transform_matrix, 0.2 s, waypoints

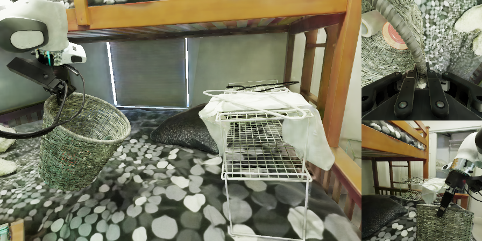R 374 -280 399, 53 3 -85, 64 64 42, 13. Camera -492 -237 551, 81 -50 -30, -53 -85 -5
matrix: -0.559 0.640 0.528 0.374 0.765 0.644 0.030 -0.280 -0.321 0.420 -0.849 0.399; gripper: 0.013

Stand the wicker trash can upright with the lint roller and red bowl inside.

matrix: -0.636 0.654 0.410 0.377 0.681 0.725 -0.103 -0.290 -0.364 0.213 -0.906 0.396; gripper: 0.000
